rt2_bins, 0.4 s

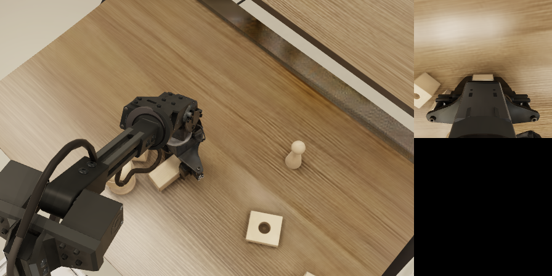R 287 102 14, 0 0 -100, -13 -99 0, 29. Camera 85 -139 748, 32 29 -90, 67 -74 0

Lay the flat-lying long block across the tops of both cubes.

0 137 134 151 128 131 154 142
